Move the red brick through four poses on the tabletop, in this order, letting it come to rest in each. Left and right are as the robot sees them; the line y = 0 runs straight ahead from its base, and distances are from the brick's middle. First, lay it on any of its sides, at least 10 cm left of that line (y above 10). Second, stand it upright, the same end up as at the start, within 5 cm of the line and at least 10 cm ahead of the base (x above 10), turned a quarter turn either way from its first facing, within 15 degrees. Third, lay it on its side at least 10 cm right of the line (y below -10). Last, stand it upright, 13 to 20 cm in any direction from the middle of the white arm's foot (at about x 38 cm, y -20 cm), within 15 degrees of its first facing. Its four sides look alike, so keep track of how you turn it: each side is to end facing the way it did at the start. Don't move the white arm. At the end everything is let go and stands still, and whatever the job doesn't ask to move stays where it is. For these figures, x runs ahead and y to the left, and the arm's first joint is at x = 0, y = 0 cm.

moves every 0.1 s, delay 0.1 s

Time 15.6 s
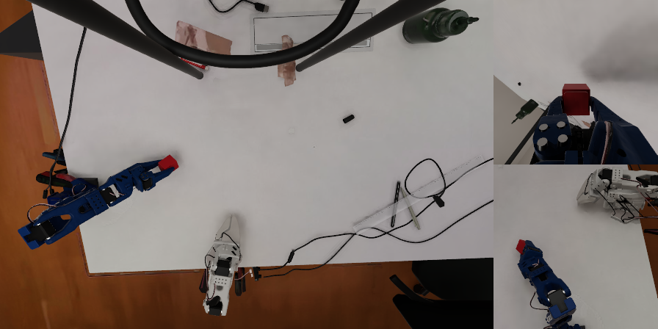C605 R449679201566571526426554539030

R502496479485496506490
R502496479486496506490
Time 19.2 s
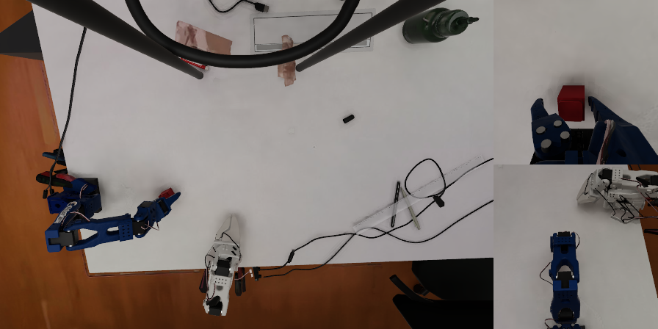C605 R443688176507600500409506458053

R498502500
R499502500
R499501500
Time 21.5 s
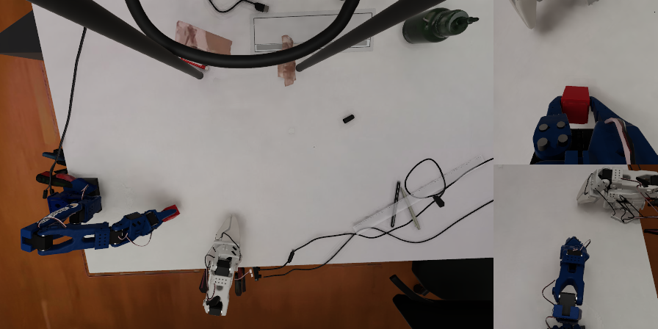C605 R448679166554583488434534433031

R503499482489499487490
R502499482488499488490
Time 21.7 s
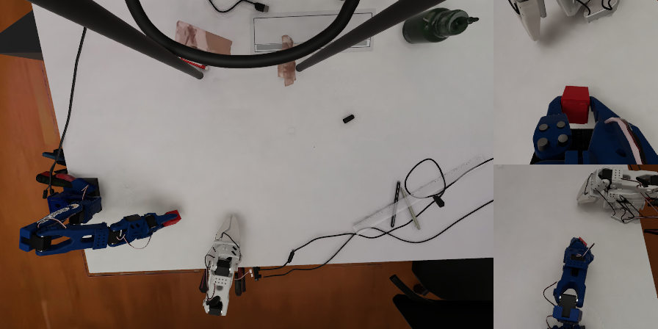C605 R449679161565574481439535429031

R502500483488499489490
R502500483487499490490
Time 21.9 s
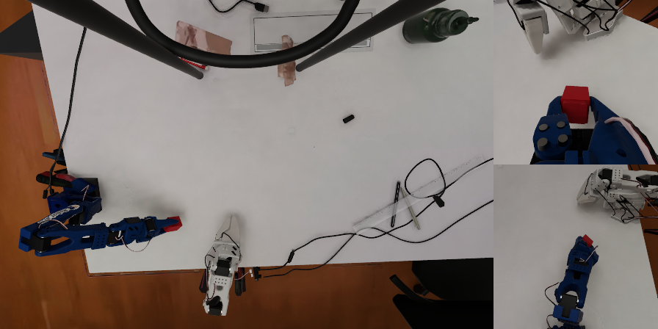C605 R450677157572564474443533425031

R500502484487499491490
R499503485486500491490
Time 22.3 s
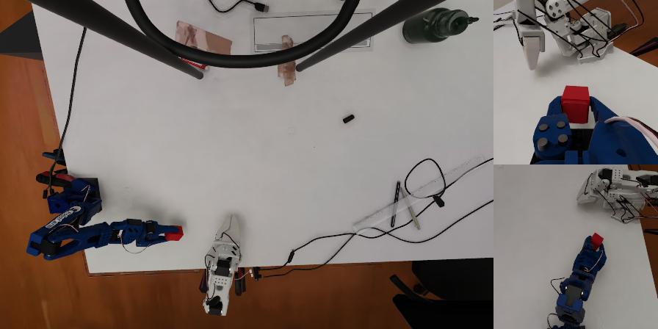C605 R450678151580548463448525418031

R499509488486500492490
R500509490486500493490
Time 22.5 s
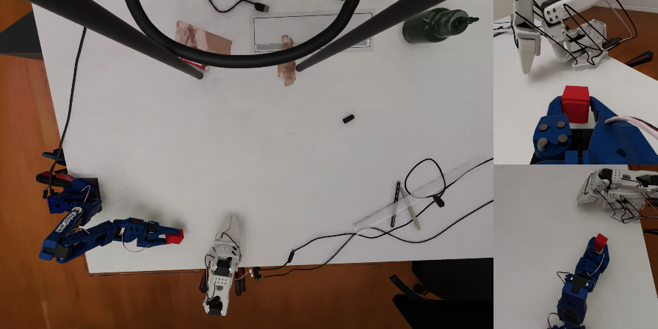C605 R449681148582537457449517416031

R502505493491500495490
R503502495492500495490
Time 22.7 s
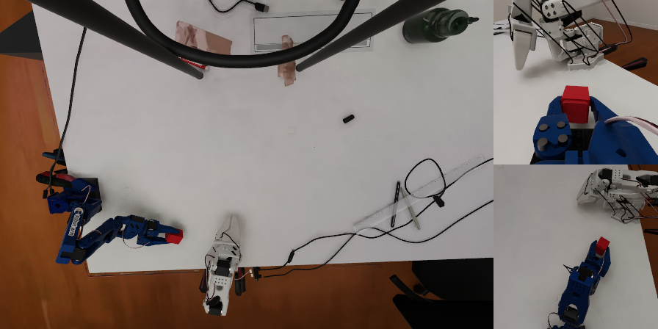C605 R449683147583534455449513415031

R502503495491500495490
R501504495491500495490
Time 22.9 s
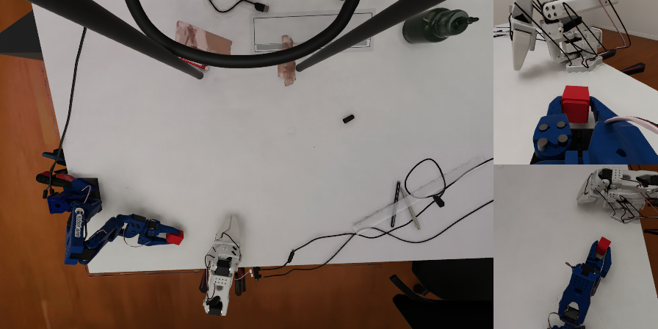C605 R449683146584528454450509414031

R502502495492500495490
R503503496494500496490
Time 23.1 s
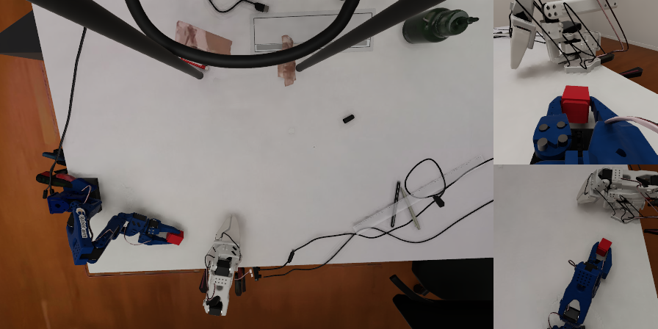C605 R449685145585523452450504414031

R503504497494500496490
R502503498495500497490
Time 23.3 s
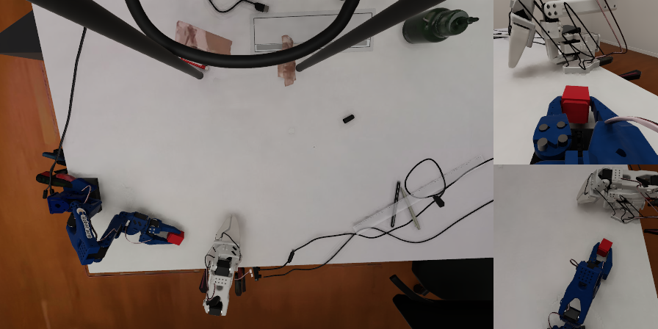C605 R449685145585520451450502414031

R502501498497500498490
hold
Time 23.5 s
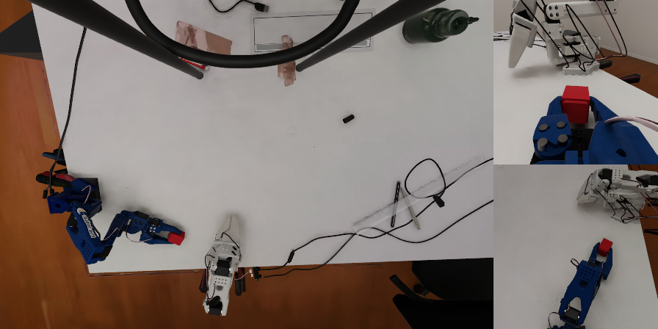C605 R449686145585516451450500413031

hold
hold
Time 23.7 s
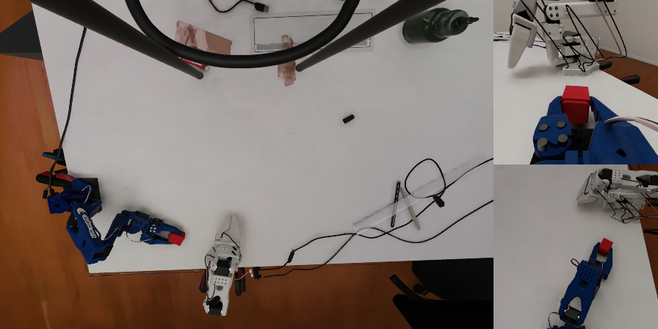C605 R449686144585516451450500413031

hold
hold
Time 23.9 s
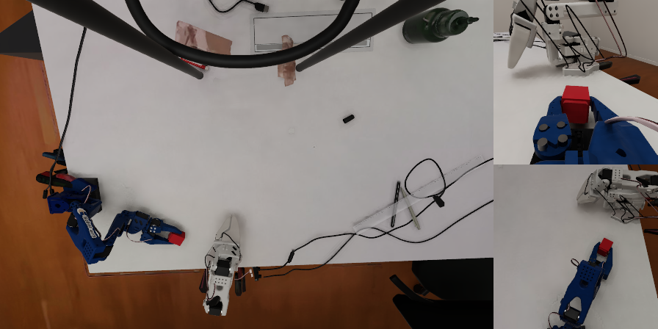C605 R449686144585516450450500413031

hold
hold
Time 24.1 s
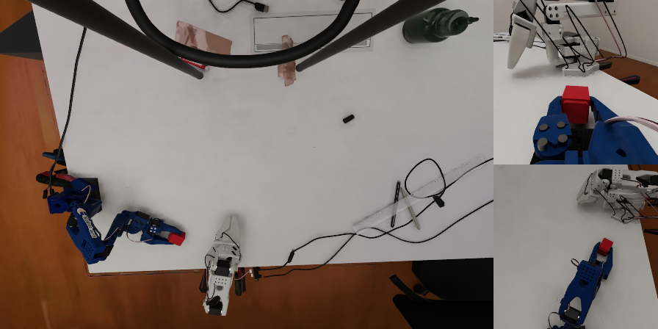C605 R450686144585515450450500414031

R498500498500501500533
R497500495500502500533
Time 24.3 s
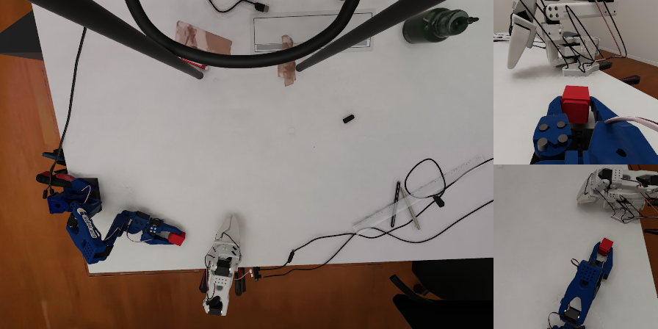C605 R449686144585515450450500414033

R498499495500502500528
R498502499501501501510
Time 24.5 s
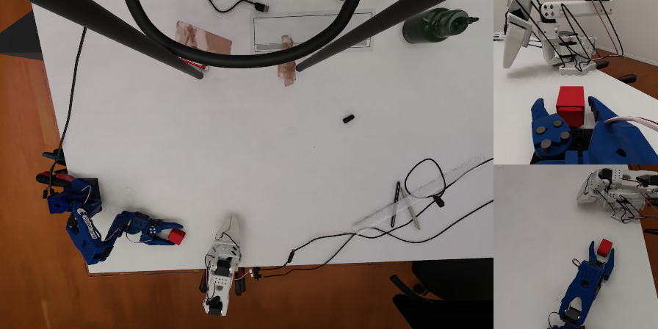C605 R449686143584516449448500415057

R497503501502500501500
R497503501
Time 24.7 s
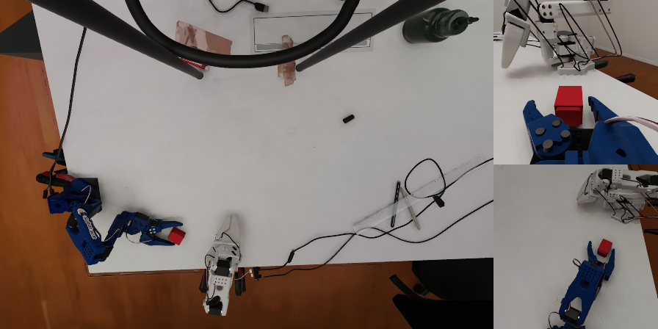C605 R448687143584517448448500415062

hold
hold
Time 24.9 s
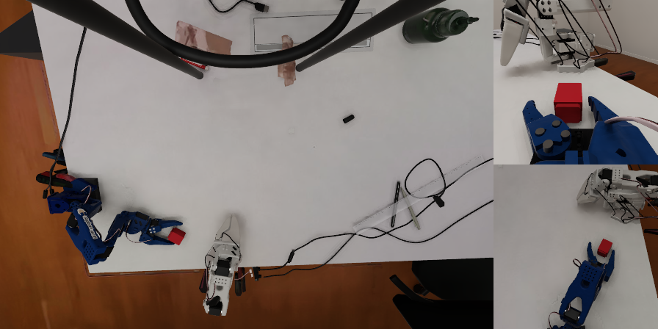C605 R448687143584518448447500415062

hold
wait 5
R502501506501498501460
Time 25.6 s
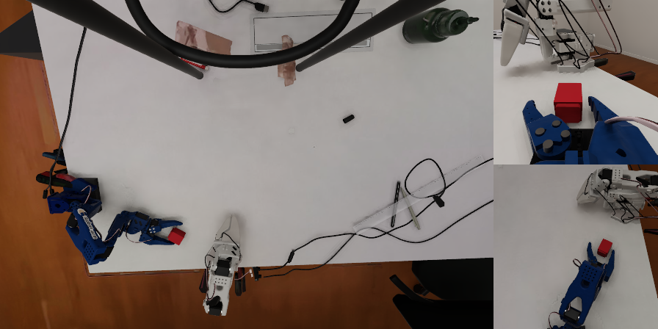C605 R448687143584517448447500415062

R505501511502495501460
R504502508502497501460
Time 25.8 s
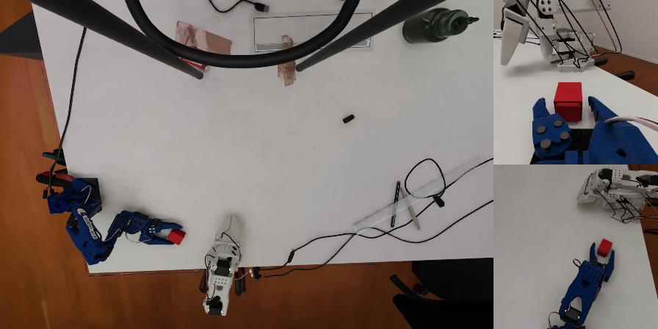C605 R448687143584518449448500415042

R501501504501499500468
R501493501500499504471
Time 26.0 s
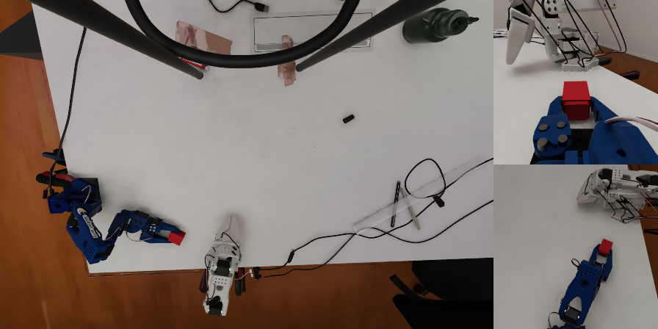C605 R449687144585518450449501414030

R502485501498498507471
R501483501498497511471
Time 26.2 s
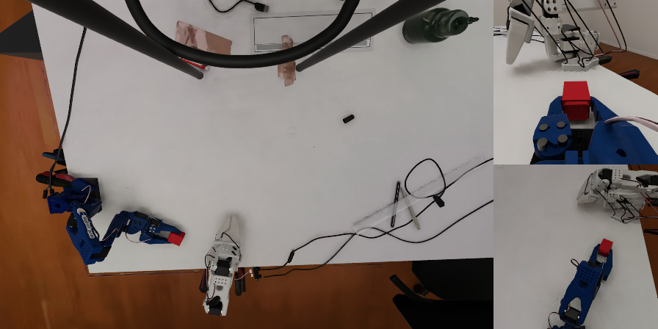C605 R449684144584521451450499413030

R500487502499497516490
R499489502498496516490
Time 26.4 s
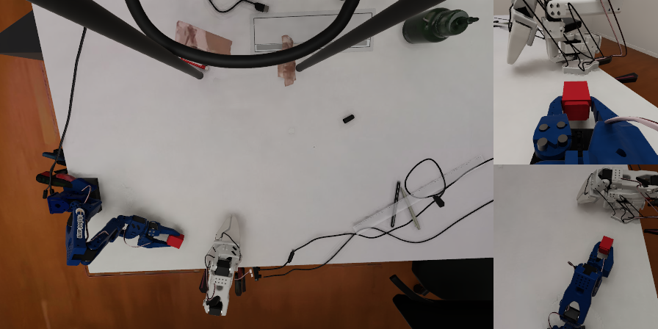C605 R449682144583529452451494413030

R499492502498495517490
R499494502499495517490
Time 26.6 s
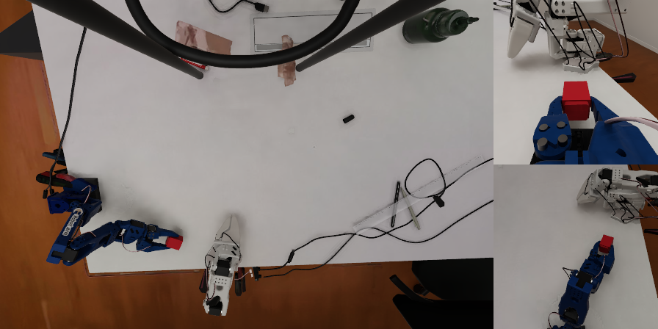C605 R448681145579540454455487412030

R501493501498495515490
R502494500498494515490
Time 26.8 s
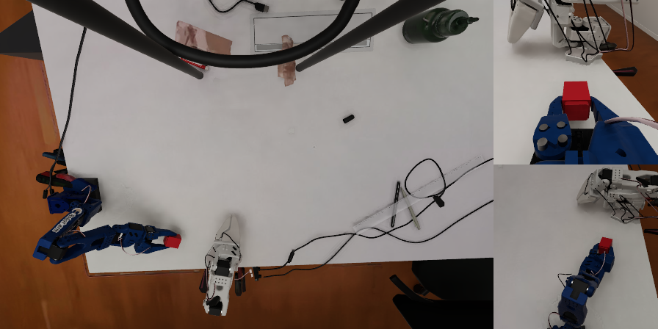C605 R447681145574552457460482410030

R502494500498494514490
R501495501499493514490
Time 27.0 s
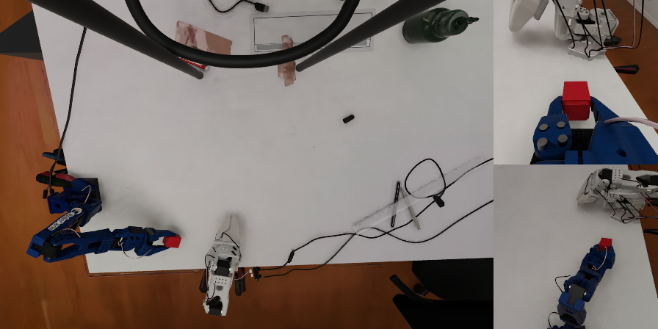C605 R447681146569561460467477408030

R501495501499493514490
R501495501500492514490
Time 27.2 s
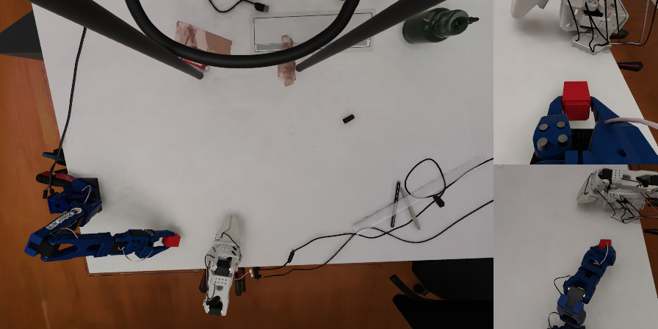C605 R446681146561571465477473406030

R501496501500492515490
R501497501501492514490
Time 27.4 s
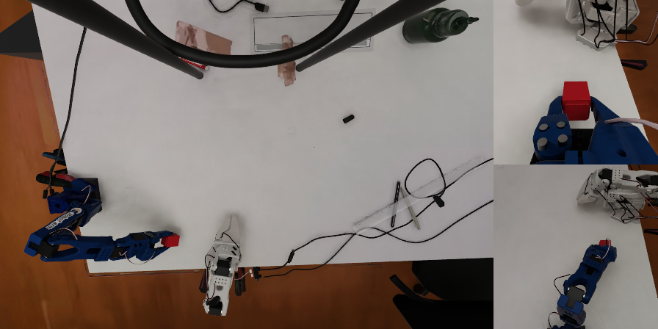C605 R446680146555577468485472405030

R500498501501491514490
R500498501501490515490
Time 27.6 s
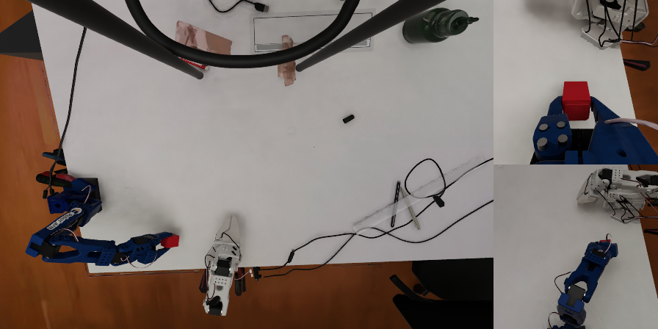C605 R446680146549582471491472404030

R500497501502491514490
R500498501503491514490
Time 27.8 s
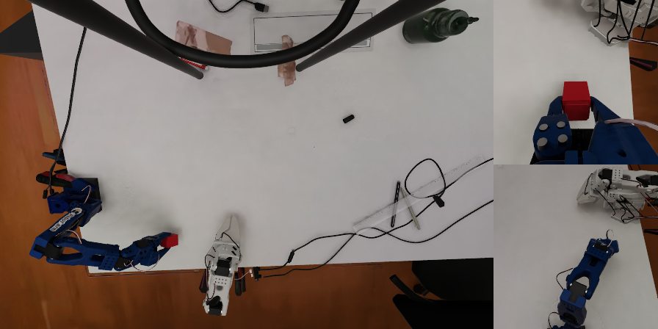C605 R445680146541588476501473404030

R500500502503490514490
R500502502504490514490
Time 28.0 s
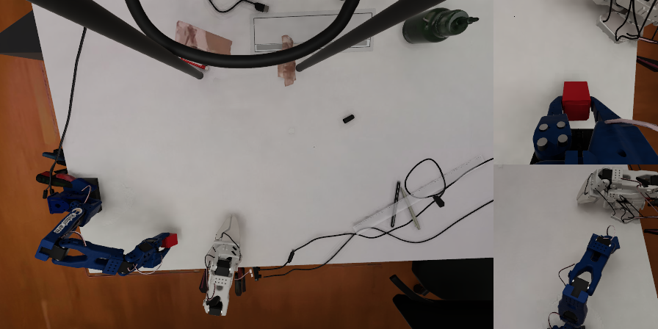C605 R444680147533593481510477403030

R500503501504490514490
R500506501504489513490
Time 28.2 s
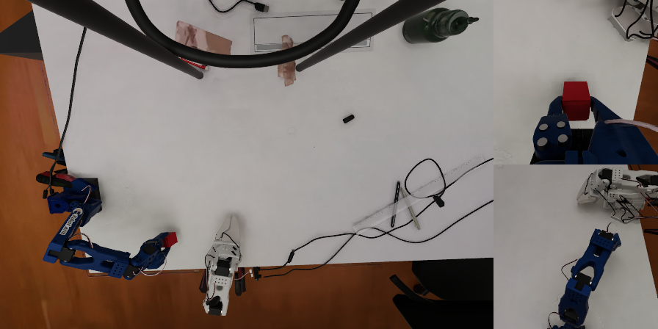C605 R444681147523596487519482404030

R500507501504490512490
R501503501503494507490
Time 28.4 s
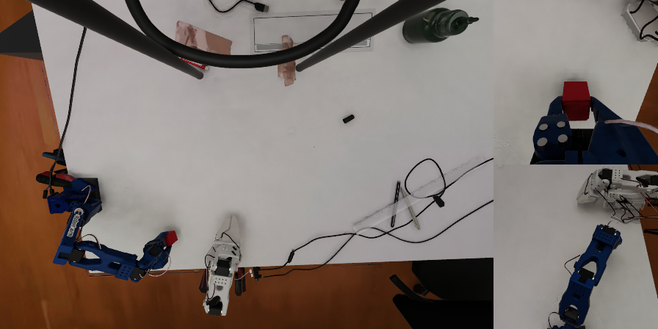C605 R443683147514599492528488405030

R501502501502494505490
R500505501504492508490
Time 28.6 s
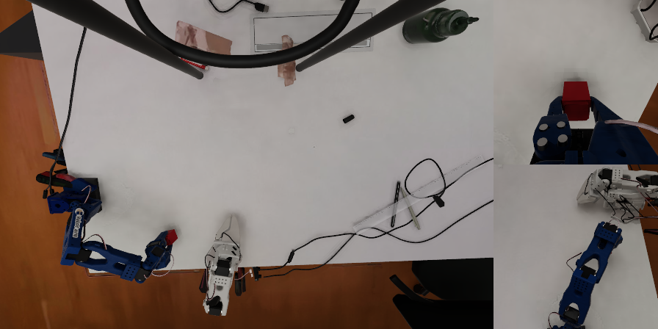C605 R443684147510599494532492406030

R500505501504493508490
R501504501503494506490
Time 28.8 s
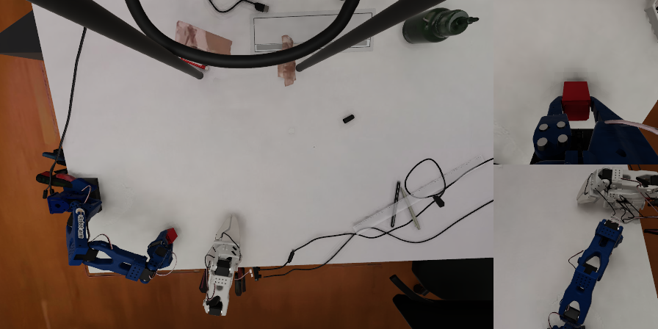C605 R443685147502600499538498408030

R501505501503494506490
R501503501502497503490
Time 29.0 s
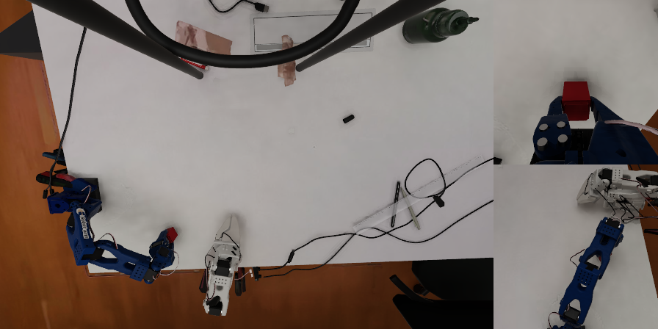C605 R443687147497600502542503409030

hold
hold
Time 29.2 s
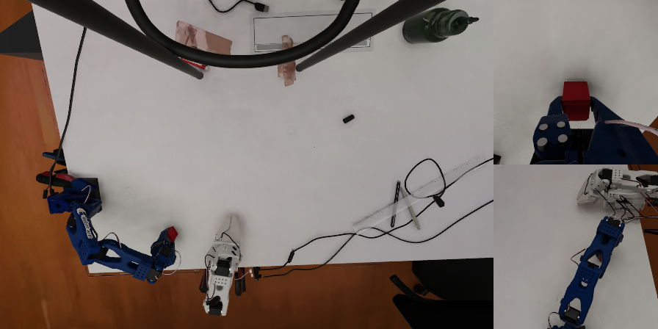C605 R443687147497600502542503409030

hold
R501499501
hold
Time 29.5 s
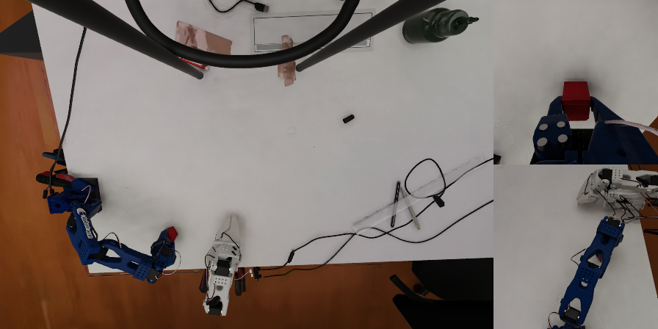C605 R443687147497600502542503409030

hold
hold
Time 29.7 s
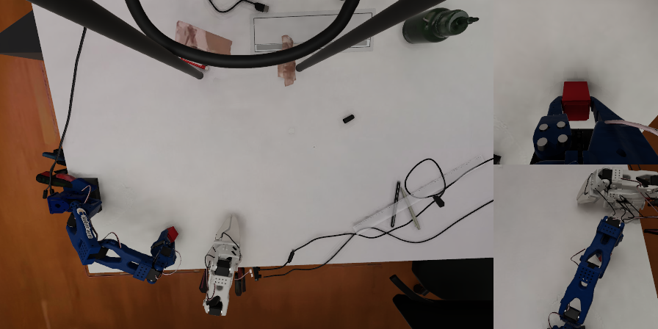C605 R443687147497600502542503409030

hold
R501500496500500500525
R501500491500501500525
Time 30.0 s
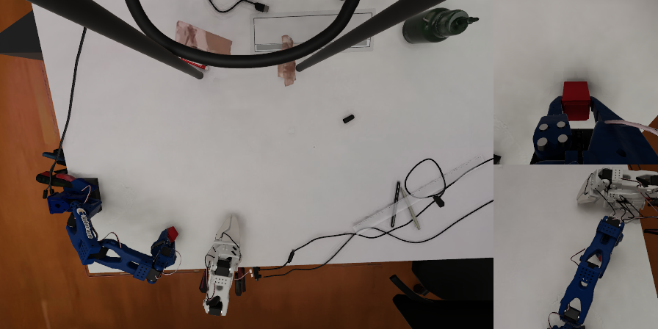C605 R443687147497600502542503410031

R501500493500501499521
R500500496500501499506
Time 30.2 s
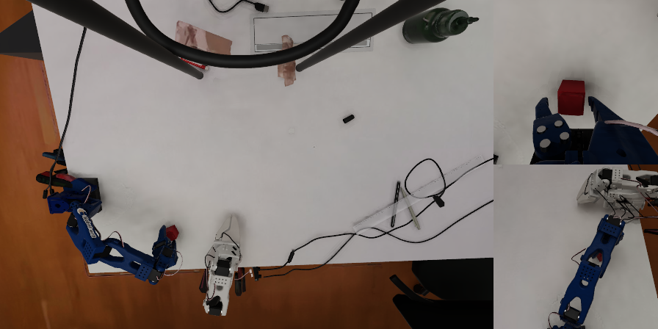C605 R444687146497600502543503410050

R498492500
R496483501499501498500
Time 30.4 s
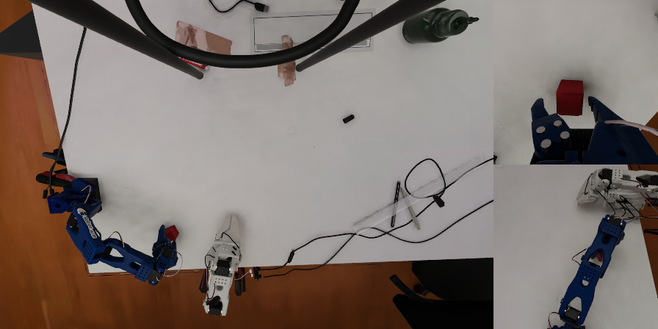C605 R444687146497600502543504410053

R497473499496501494500
R498468499495501491500
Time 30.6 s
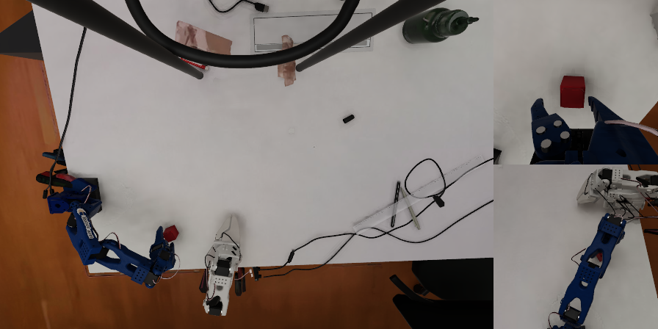C605 R443682146499600501543501410053

R487469506495501491500
R473471513495501491500
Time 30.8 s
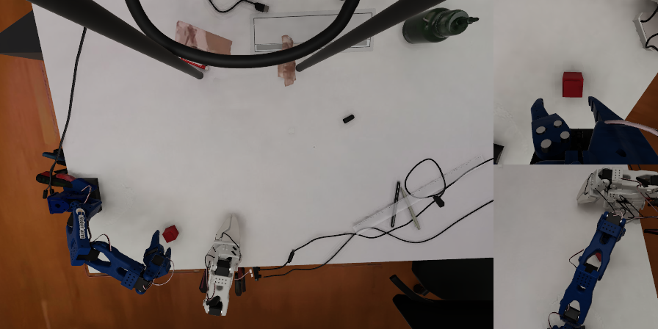C605 R442675147506600497543494410053

R481486509497501496500
R494499502
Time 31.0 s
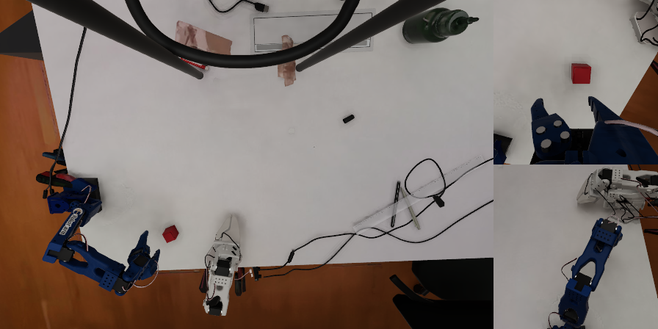C605 R438669150512599493542488410053

R499502499
R498502499
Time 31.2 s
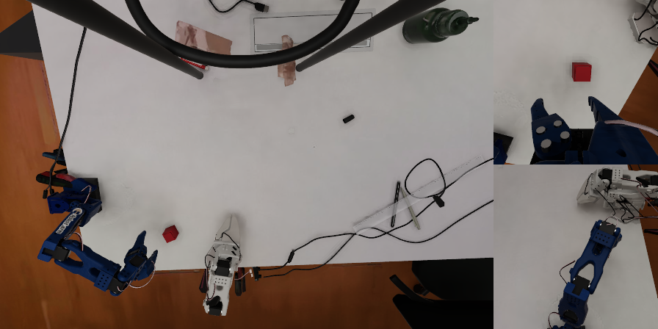C605 R437668150513599492542487410053

R498502499
R499502499
R499501499
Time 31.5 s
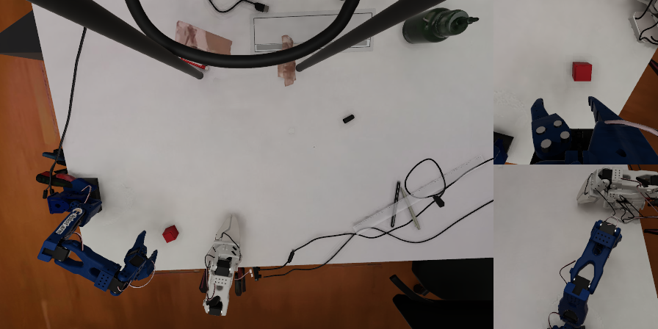C605 R437668150513599492542488410053

hold
hold
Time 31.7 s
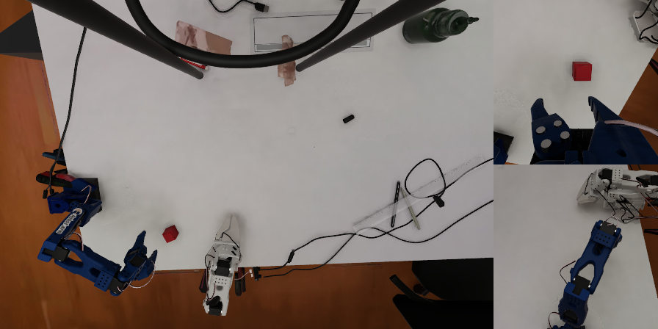C605 R437669150513599492542488410053

hold
hold
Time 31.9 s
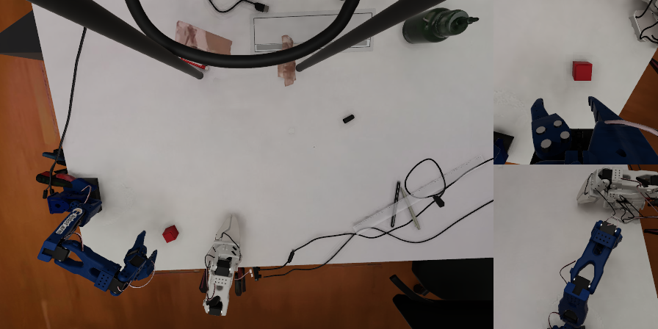C605 R437669150513599493542488410053

hold
hold
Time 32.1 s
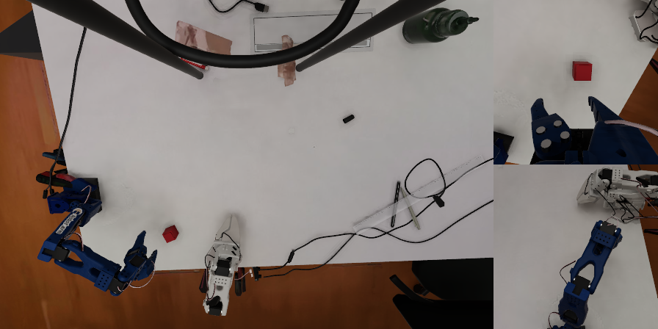C605 R437669150513599493542488410053

hold
hold
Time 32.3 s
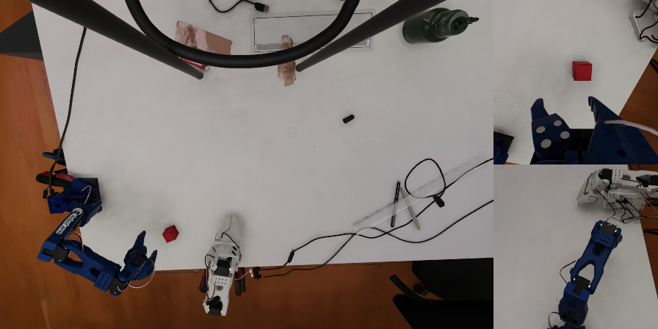C605 R437669150513599493542488410053

hold
hold
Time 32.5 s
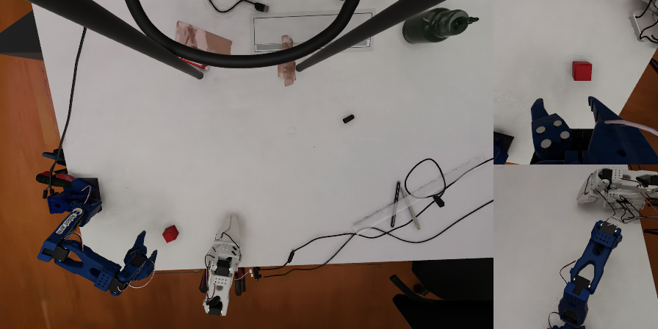C605 R437669150513599493542488410053

hold
hold
